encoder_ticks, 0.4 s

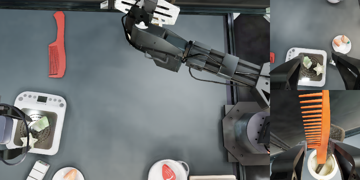R joints -25 19 -8 -58 76 95, 367 -104 222, 79 -20 -58, -26 -97 -2, 41. L joints 0 -43 46 -1 46 0, 2 190 224, -4 -68 -74, -100 -2 7, 54. Camera 4 -2 854, 16 -9 -98, -1 -100 9
1765,2268,1952,1391,2909,3131,41,2049,1557,2576,2042,2574,2048,54

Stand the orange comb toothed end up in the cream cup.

1796,2297,2045,1365,2872,3239,0,2049,1557,2576,2042,2574,2048,54
